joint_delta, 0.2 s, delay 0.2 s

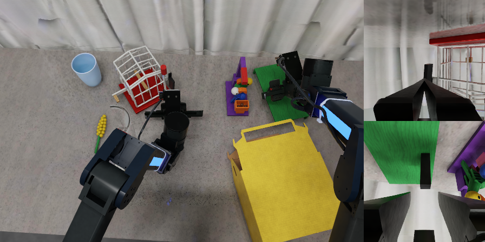R joints -6 138 94 -7 -12 -16, 582 -279 111, 62 16 -77, -25 97 0, 37. L joints -28 153 81 56 -30 -8, 557 42 80, 96 3 -29, -3 100 0, 0. Camera 138 -3 873, 39 2 -92, 2 -100 -2

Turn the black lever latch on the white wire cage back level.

R500499500503496499501 L500514525476443475500
